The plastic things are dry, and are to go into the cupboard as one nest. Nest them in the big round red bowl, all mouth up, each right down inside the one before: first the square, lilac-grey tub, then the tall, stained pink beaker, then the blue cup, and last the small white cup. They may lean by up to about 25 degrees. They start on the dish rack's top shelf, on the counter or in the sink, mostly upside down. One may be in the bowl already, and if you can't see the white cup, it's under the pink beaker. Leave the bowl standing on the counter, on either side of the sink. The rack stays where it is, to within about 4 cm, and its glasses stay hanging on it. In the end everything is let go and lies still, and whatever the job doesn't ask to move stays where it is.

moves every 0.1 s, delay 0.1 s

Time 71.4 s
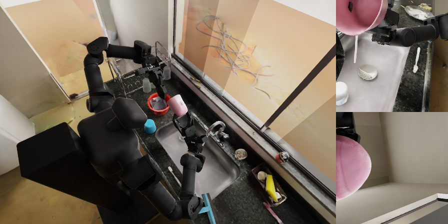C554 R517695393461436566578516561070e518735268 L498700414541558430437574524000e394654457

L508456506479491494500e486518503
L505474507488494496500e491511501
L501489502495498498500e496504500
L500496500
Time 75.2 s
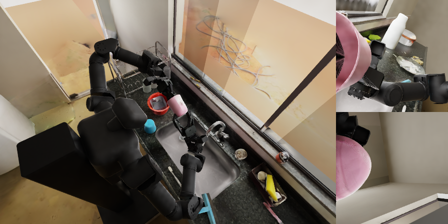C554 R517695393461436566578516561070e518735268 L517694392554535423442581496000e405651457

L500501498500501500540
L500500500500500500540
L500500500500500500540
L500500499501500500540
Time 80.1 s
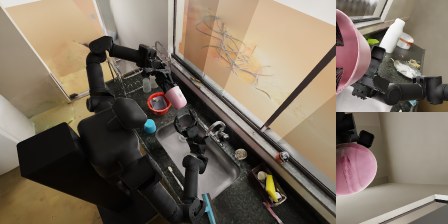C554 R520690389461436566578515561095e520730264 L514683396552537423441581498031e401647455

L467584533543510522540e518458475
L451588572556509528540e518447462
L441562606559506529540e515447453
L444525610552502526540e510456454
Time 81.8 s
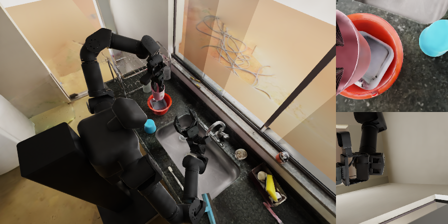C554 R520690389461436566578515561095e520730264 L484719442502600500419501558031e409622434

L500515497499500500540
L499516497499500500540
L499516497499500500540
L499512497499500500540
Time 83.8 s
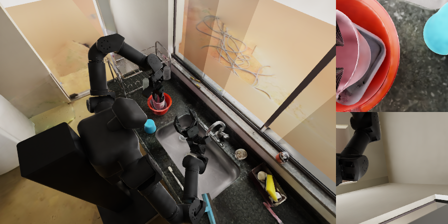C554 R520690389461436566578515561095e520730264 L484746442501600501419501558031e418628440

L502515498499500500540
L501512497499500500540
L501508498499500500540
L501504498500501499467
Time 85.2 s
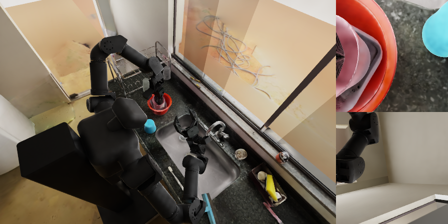C554 R520690389461436566578515561095e520730264 L484749441502600499419502558000e419630441

L499486502
L500484502
L500484502
L500487502
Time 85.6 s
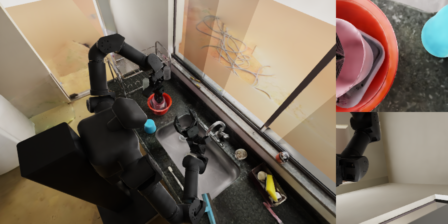C554 R520690389461436566578515561095e520730264 L484744441502600499419502558000e417628440

L500486503
L499485502
L500484502
L500484502
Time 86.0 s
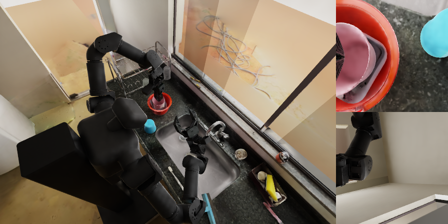C554 R520690389461436566578515561095e520730264 L484739441502600499419502558000e415626439

L500484503
L500484503
L500484502
L499489502
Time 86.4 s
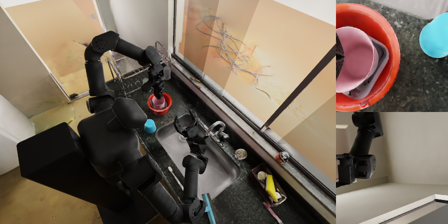C554 R520690389461436566578515561095e520730264 L484733441502600499419502558000e414625437

L499494502
L499498502
L499499502
L499499502
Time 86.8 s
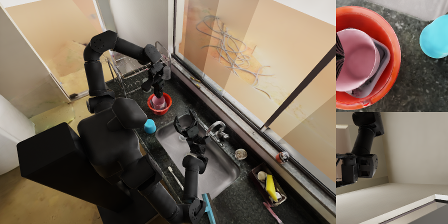C554 R520690389461436566578515561095e520730264 L485731441502600499419502558000e413624437

L498499502
hold
hold
hold
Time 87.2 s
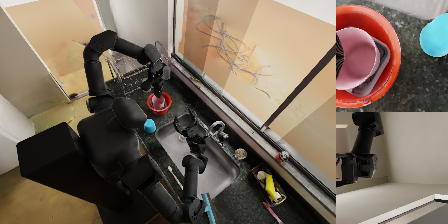C554 R520690389461436566578515561095e520731265 L484730441502600500419501558000e413624437

R494500501500498499500e501500502
R478502505499494495500e503501507
R455504510498488488500e507502515
R436508512498482482500e511502523
R423515511497478477500e514501530
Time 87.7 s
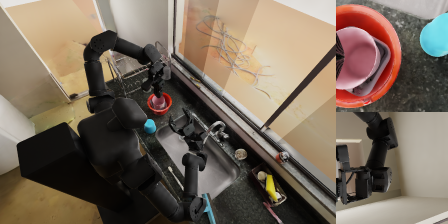C554 R506693392446444563571509570095e522731268 L484730442501600500419501558000e413624437

R418525509495476473500e517499535
R421535504494475469500e519495540
R430545501493476466500e520491544
R445553499491478464500e520486546
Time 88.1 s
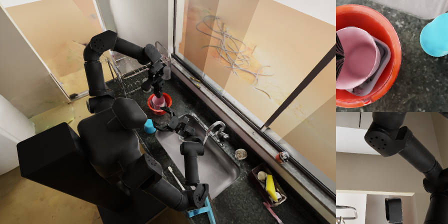C554 R474709394411481541543493590095e528730282 L484730442501600500419501558000e413624437

R463557499490481462500e520482547
R482555501490484461500e518477547
R499548503491488462500e516474545
R512538506492493464500e513472541
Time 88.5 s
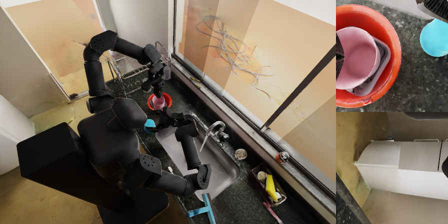C554 R462735394409538516515494599095e535723299 L484730442501600500419501558000e413624437

R520529509493496468500e510471536
R523518510496498472500e508473532
R523511510497500477500e505476525
R517504508498500484500e503481518
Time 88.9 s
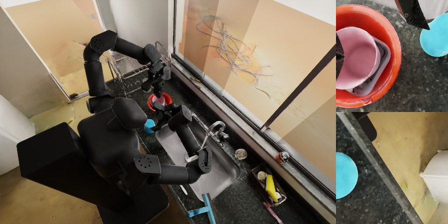C554 R471747397434575508510499600095e539713313 L484730442501600500419501558000e413624437

R510501505499500491500e502488511
R504499502500500496500e501495504
hold
hold
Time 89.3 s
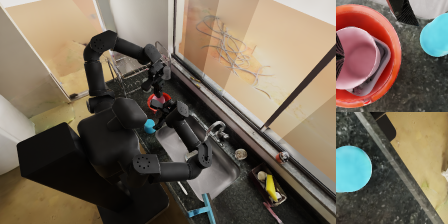C554 R474748399443582507510499599095e539709317 L484730442501600500419501558000e413624437

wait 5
R497505501
R494511502
R491514501
R491514501
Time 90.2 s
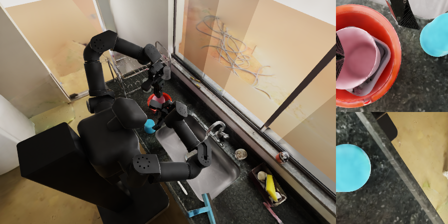C554 R473750399444582507510498600095e539710318 L484730442501600500419501558000e413624437

R492513501
R492513501
R492513501
R494509500
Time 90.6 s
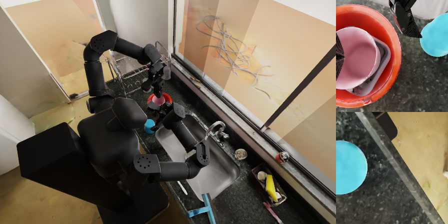C554 R470755400444582507510498600095e537712318 L484730442501600500419501558000e413624437

R496506500
R498504501
R498503500500500500460
R499502501500501500460
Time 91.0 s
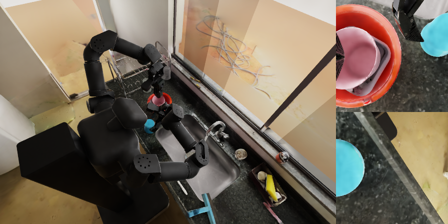C554 R468757400444582507509498600093e537713319 L484730442501600500419501558000e413624437

R500502500500501501460
R499501500500500501460
R500501500500500500460
R500501500500500500460
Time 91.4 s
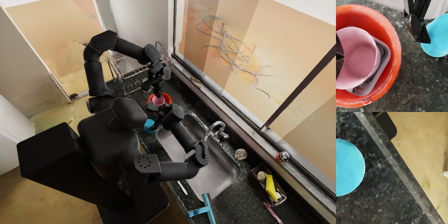C554 R468757400443582507510498600066e537713319 L484730442501600500419501558000e413624437

R500501500500500500460
R500495500
R500489500
R500489500
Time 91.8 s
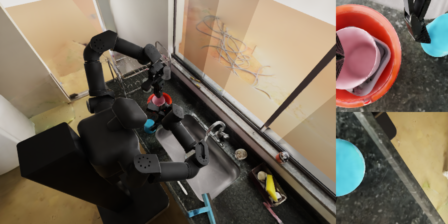C554 R468756400443582507510499599066e537713319 L484730442501600500419501558000e413624437

R500487501
R500485500
R500482501
R500482501
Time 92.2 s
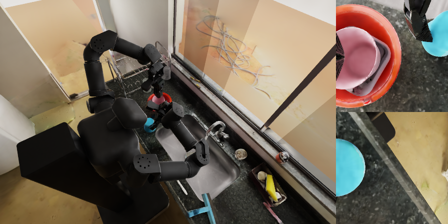C554 R468752399443582507510499599066e537711320 L484730442501600500419501558000e413624437

R500485501
R500491501
R500496500
R500498500
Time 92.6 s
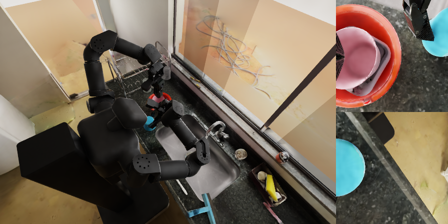C554 R468748400443582507510498599066e538709321 L484730442501600500419501558000e413624437

R500498500
R500498500
R500498500
R500498500
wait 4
R499499500500500501490e500501500
R496495500501499504490e500503497
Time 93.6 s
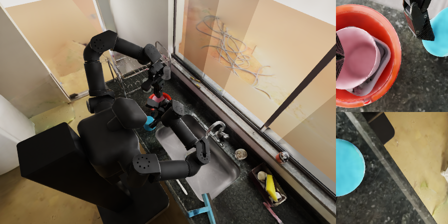C554 R468747400443582507510498600065e538710321 L484730442501600500419501558000e413624437

R493491501503498508490e499508492
R491487502506498512490e499512487
R490482502508498515490e499515482
R492475501510498518490e498517479
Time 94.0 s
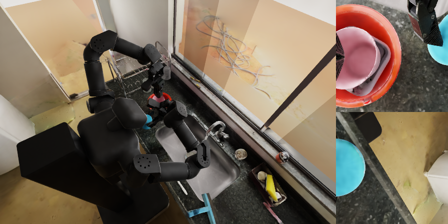C554 R464742400433573509505492600065e538712317 L484730442501600500419501558000e413624437

R494468502512499520490e496519476
R499462502513500522490e495520473
R505455500515502524490e494519471
R514450499517504524490e493519468
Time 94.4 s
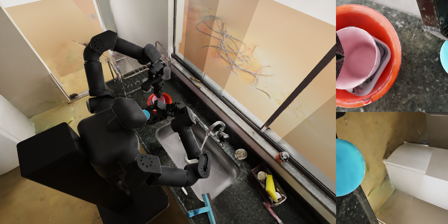C554 R461725400414547518507474596065e536719308 L484730442501600500419501558000e413624437

R522447496519506524490e492518467
R531445494519508524490e491516467
R539446490519509523490e490513467
R545448486519510522490e490511468
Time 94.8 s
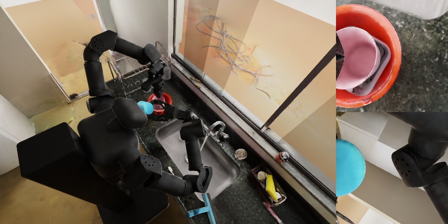C554 R470700397406507533526452584065e533725295 L484730442501600500419501558000e413624437

R549453482518511520490e489509469
R551458480517512517490e490507471
R549464478515512515490e490505474
R545470478513511513490e491504477
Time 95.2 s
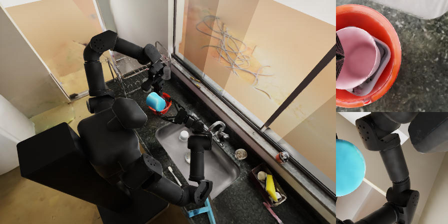C554 R489679389414471542551442563065e530729284 L484730442501600500419501558000e413624437

R538478480510509510490e493502482
R528486485507507508490e495501486
R517493492504504505490e496501492
R508499498e498501497
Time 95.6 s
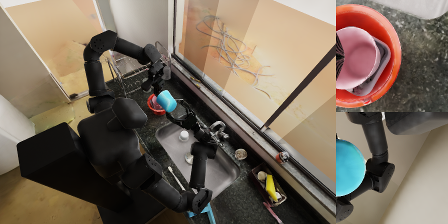C554 R502670381424454546565441548065e528729277 L484730442501600500419501558000e413624437

R504501500
R502501500
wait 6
L501500492496499498500e496502502
L505497472485498492500e483508510
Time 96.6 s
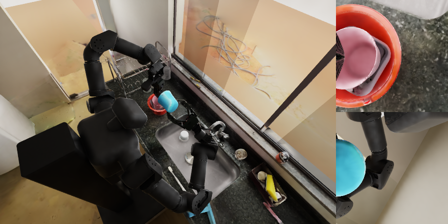C554 R503669381425453546566442548065e527730277 L484730441502600499418502558000e411625437

L510487445470497484500e468517519
L516468427458495477500e456528525
L520442422450494472500e451537527
L518415428447494469500e452545525
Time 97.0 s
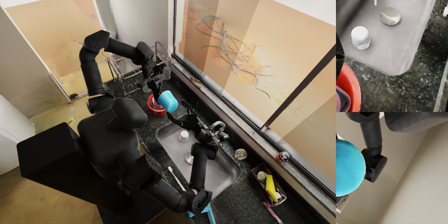C554 R503669381425453546566442548065e527730277 L490720417528584454423549541000e399634445

L511398446448495469500e457549522
L501396468453496472500e466549517
L495413487462497479500e476541512
L494445497477498487500e487526506
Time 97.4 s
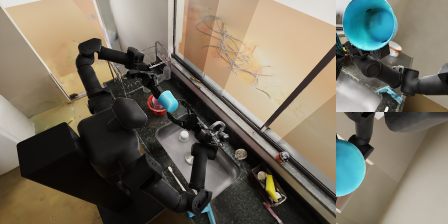C554 R503669381425453546566442548065e527730277 L494680397556517419452586485000e383651453

L497479499491499495500e495510502
L499495499
hold
hold
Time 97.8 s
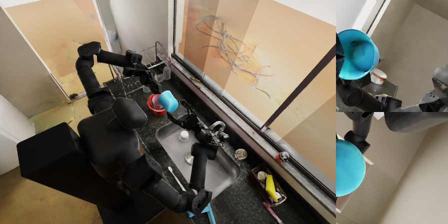C554 R503669381425453546566442548065e527730277 L493671397557501418459587472000e380657454

hold
hold
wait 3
L503499495
L506499490
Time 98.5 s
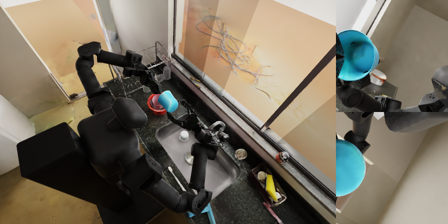C554 R503669381425453546566442548065e527730277 L493670397558500418459587472000e380657454

L508500487
L508500487
L508500487
L506501490
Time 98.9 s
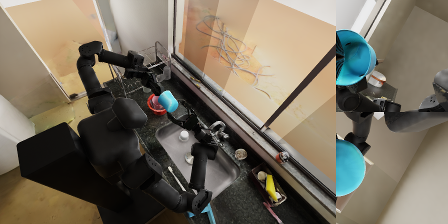C554 R503669381425453546566442548065e527730277 L496669392558500418459587471000e383655454

L506501489
L507501488
L507502487
L506502490
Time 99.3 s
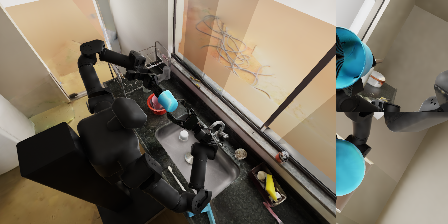C554 R503669381425453546566442548065e527730277 L499669388558500418459587471000e386653455

L507502489
L508501488
L508502487
L506502489
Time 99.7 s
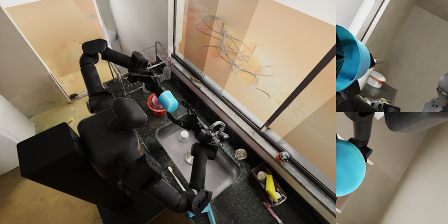C554 R503669381425453546566442548065e527730277 L502669383558500418459587471000e390650454

L506502489
L508501488
L505501492
L502501496
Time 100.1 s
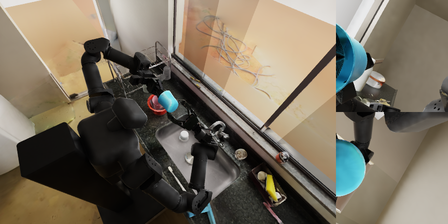C554 R503669381425453546566442548065e527730277 L505669379558500418459587471000e394647454

L502501497
L502501497500500500540
L501501498500500500540
L500501499500500500540
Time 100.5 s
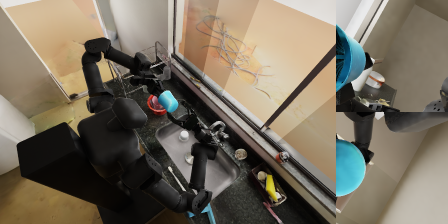C554 R503669381425453546566442548065e527730277 L505669378558500418459587471012e395647454

L500500500500500500537
L500500500500500500537
L500500500500500500537
R499501500500500500529 L500500500500500500537
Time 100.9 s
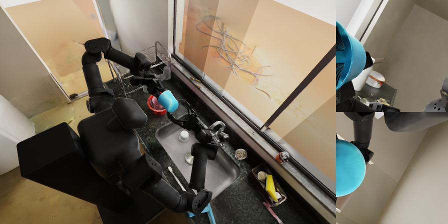C554 R503669381425452546566442547066e527730277 L505670378558500418459587471018e395647454

R499501500500500500529 L500500500500500500537
R500500500500500500527 L500500500500500500537
R500499500500500500514 L500500500500500500537
L500500500500500500537
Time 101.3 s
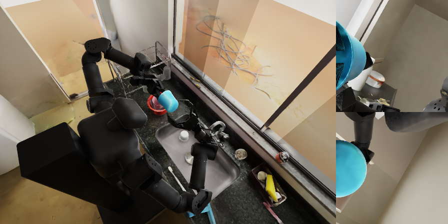C554 R503670381425453546566442547092e527730277 L505670378558500418459587471018e395647454

L500500500500500500537
L500500500500500500537
L500500500500500500537
R502497499 L499495501500500500537
R503495498 L497491502500500500537
R503495497 L495492502501501500537
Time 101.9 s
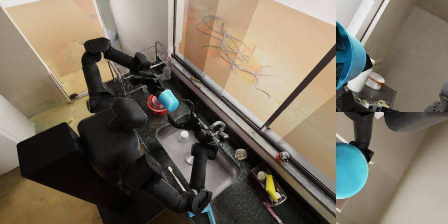C554 R504669381425452546566442548095e527729277 L505668379558499418459587471018e394647454

R503496497 L495493502501501500537
R503496498 L497494503501500500537
R503496498 L497495503501500500537
R503497498 L497496502501500500537
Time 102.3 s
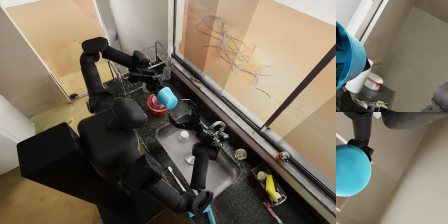C554 R505667380425452546566442548095e528728276 L504664379557499418460587471018e392646453

R502497499 L497496502501500500537
R502497499 L497497501501501501537
R503497499 L497497501501501501537
R502498499 L498498502501500500537
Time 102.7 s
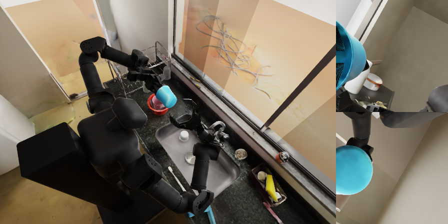C554 R506666379425452546566442548095e528728276 L503662380557499418459587471018e390646452

R502498499 L498498501501500500537
R503498499 L498498501501500500537
R502498499 L497498501501500500537
R502498499 L497498501501500501537
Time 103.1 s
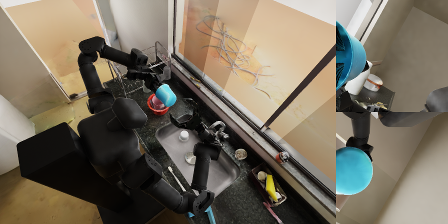C554 R506665379425453546566442548095e529727276 L502660380558499418460587471018e389646452

R503498499 L498498501501500501537
R503498499 L498498501501501500537
R502499499 L497498501501501500537
R502499499 L498498501501500501537
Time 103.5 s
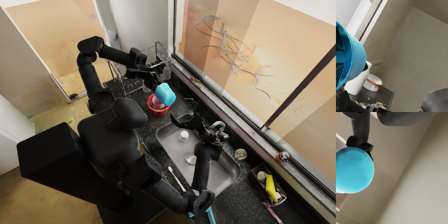C554 R507664378425453546566442548095e529727275 L501659381557500418460587471018e388646451

R502498499 L498498501500500501537
R502499499 L499501500501500500537
L499502500501500500537
L499501500500500500537
